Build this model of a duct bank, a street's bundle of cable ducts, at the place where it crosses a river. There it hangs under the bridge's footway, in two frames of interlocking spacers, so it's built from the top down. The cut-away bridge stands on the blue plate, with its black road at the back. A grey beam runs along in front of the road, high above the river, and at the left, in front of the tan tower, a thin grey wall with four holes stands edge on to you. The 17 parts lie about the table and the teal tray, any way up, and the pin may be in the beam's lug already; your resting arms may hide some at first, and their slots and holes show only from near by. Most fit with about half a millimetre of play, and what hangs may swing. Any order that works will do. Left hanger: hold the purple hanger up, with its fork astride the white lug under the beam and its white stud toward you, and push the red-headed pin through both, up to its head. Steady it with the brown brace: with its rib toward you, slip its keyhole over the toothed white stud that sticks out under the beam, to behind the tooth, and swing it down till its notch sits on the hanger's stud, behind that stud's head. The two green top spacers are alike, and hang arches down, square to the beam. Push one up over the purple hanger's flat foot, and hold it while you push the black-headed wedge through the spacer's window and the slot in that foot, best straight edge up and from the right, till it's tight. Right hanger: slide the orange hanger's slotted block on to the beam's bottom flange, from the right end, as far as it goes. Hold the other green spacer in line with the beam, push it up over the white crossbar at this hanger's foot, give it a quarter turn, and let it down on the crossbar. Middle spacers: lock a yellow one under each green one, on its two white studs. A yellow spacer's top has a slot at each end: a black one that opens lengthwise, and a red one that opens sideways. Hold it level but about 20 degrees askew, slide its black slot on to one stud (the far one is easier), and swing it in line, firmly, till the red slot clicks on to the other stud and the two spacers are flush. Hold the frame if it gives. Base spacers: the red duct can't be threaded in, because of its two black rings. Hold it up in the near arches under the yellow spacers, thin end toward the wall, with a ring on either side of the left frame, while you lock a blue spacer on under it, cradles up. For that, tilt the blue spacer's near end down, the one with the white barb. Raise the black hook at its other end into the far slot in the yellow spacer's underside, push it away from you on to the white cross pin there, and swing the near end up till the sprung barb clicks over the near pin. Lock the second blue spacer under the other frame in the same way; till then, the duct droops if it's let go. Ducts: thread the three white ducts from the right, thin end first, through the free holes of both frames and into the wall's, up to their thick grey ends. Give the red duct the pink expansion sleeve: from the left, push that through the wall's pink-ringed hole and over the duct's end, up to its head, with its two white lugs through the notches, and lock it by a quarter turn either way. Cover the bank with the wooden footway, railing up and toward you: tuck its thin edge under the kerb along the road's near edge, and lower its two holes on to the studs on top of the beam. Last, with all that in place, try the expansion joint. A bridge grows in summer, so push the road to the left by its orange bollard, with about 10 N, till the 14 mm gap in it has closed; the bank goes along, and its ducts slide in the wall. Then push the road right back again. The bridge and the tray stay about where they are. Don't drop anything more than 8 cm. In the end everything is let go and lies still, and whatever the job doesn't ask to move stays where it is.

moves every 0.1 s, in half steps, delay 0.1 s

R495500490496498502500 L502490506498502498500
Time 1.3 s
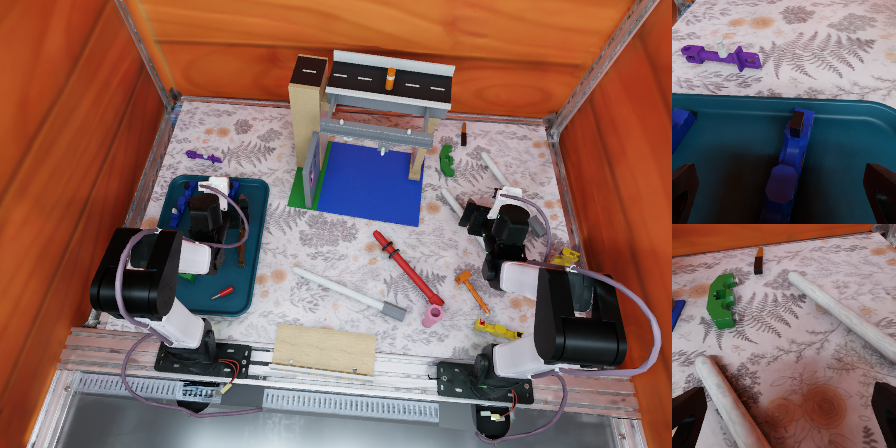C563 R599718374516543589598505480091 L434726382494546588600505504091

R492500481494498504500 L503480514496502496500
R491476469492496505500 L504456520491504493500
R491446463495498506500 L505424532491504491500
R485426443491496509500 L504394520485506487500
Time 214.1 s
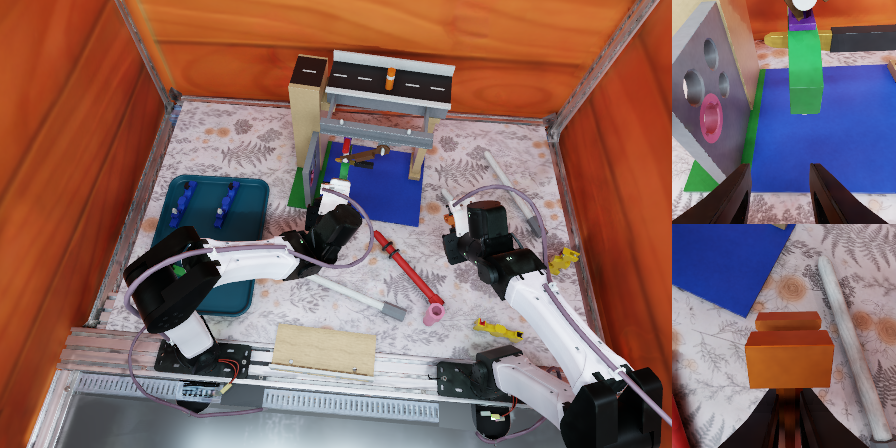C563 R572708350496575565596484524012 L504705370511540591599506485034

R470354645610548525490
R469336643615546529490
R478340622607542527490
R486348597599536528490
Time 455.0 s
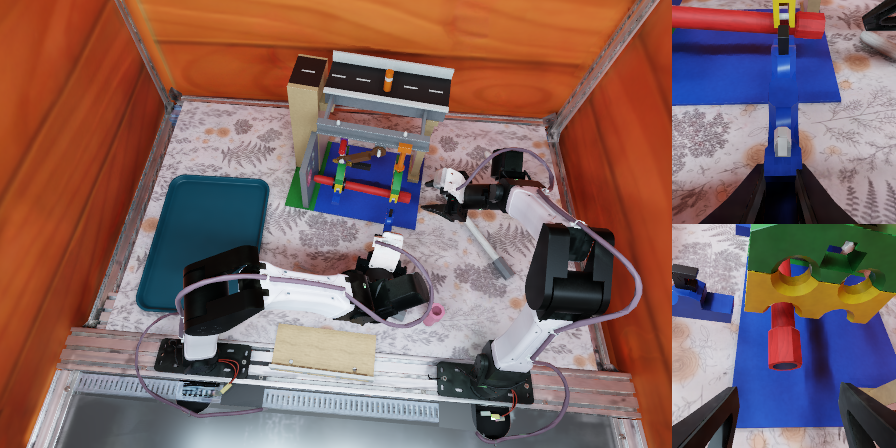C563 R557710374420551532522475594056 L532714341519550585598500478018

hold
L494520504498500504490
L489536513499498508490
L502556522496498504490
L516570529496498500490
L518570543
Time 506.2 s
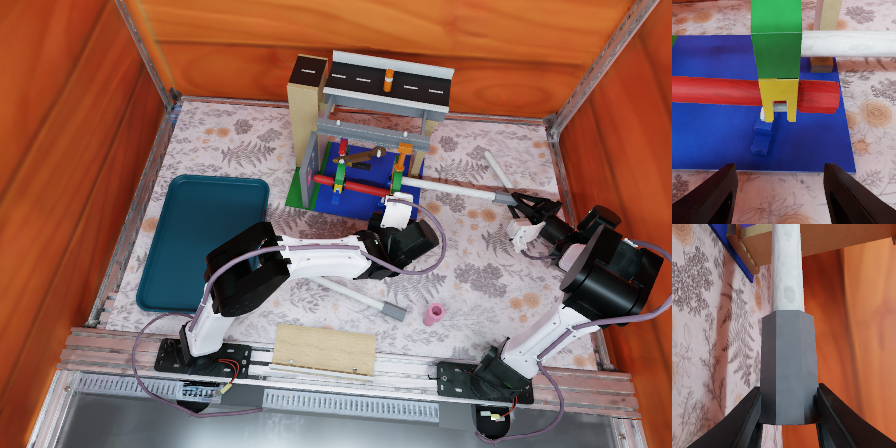C563 R611712375443517580506403525028 L538712363514552584598502483049

R474504504
R476502506500506498490
R476498504
R474498504
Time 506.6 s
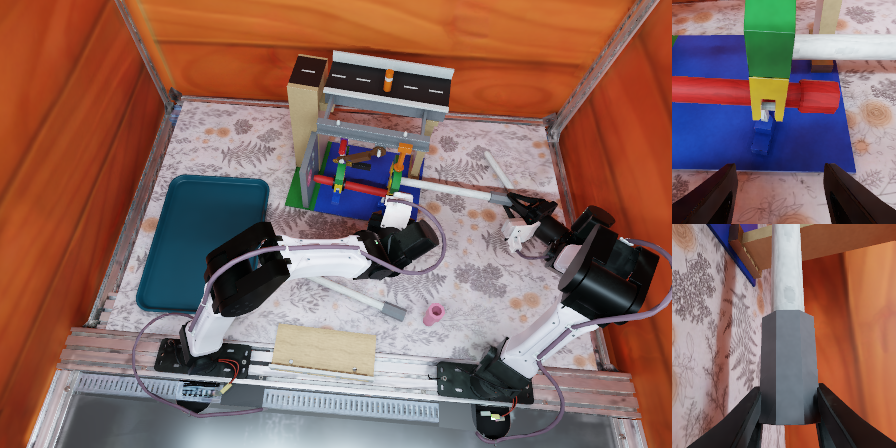C563 R608713376443517580506403525028 L538712363514552584598502483049

R470498502
R472494504
R474492502
R474490502
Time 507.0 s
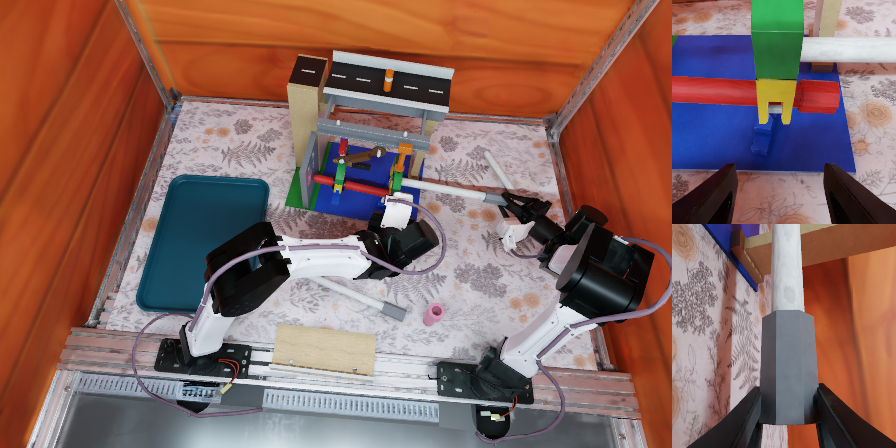C563 R605714376443518580507404526028 L538712363514552584598502483049

R476490504504506498490
R476490504504506498490
R476490504504506498490
R476490504502506498490
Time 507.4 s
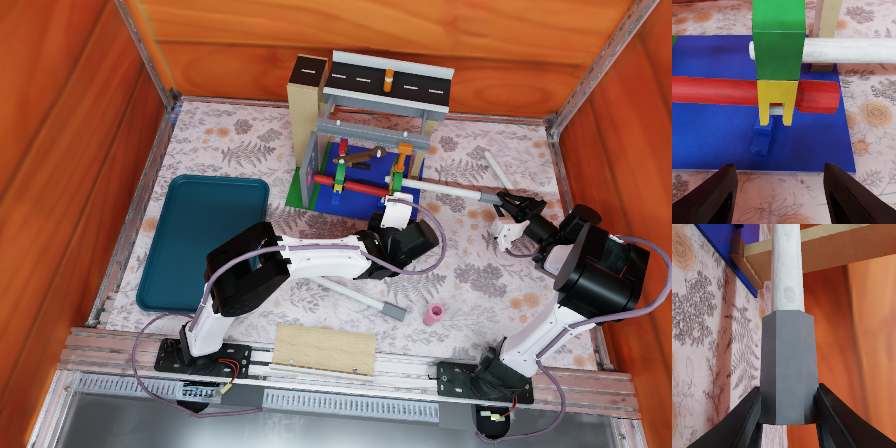C563 R603713377443518580507404526028 L538712363514552584598502483049

R476490504502506498490
R476488502504506498490
R478488502504506498490
R476488502504506498490
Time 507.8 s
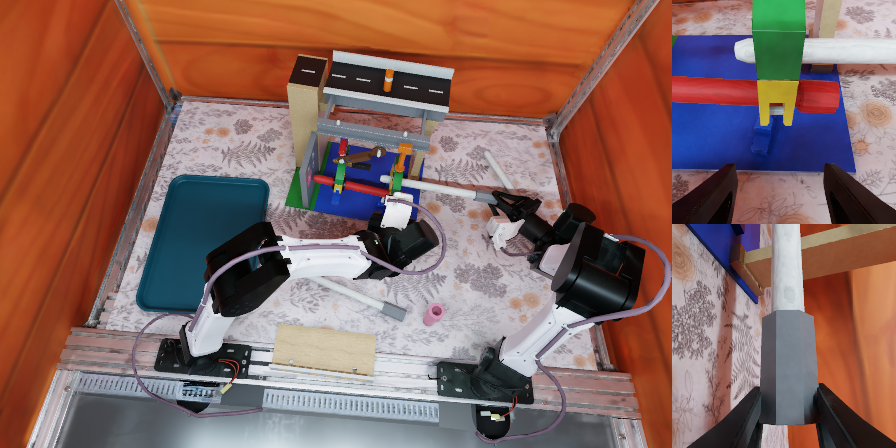C563 R600714377443518580507404527028 L538712363514552584598502483049

R476486504504506498490
R476488504504506498490
R476488502506506498490
R476488502506506498490
